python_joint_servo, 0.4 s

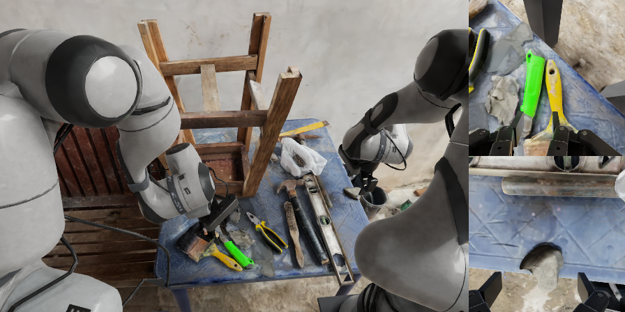R joints -28 38 6 -127 -7 161 -112, 484 -482 56, -3 4 -100, 100 9 -3, 88. L joints -15 27 -20 -146 -46 163 146, 296 41 84, -25 -26 -93, -70 71 -1, 38. Camera -138 22 922, 68 -5 -73, -8 -100 -1
right.servo_j([-0.485, 0.663, 0.097, -2.209, -0.127, 2.818, -1.954])
right.gripper.move(0.088)
left.servo_j([-0.267, 0.466, -0.346, -2.554, -0.802, 2.845, 2.555])
left.gripper.move(0.038)

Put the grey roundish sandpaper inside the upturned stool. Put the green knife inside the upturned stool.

right.servo_j([-0.475, 0.712, 0.075, -2.206, -0.168, 2.893, -1.979])
left.servo_j([-0.306, 0.595, -0.345, -2.469, -0.753, 2.904, 2.566])
